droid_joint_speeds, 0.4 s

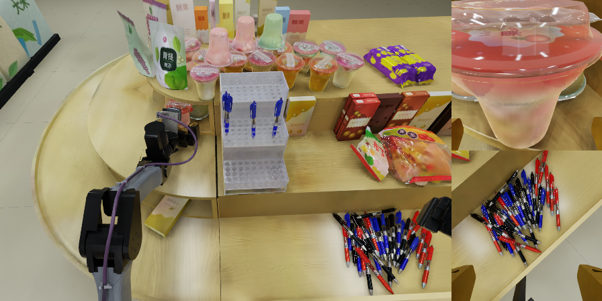R joints -53 75 99 -84 -5 -10, 174 -437 318, 37 -35 -86, -67 -74 2, 74. L joints -5 129 93 28 10 1, 649 139 189, 95 -27 -14, -27 -96 2, 93. Camera 2 0 777, 66 -2 -75, -4 -100 -1

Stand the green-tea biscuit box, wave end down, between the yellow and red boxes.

[0.00, 0.00, 0.00, 0.00, 0.00, 0.00, 0.21, 0.09, -0.69, -0.79, -0.18, 0.18, 0.09, 0.00]
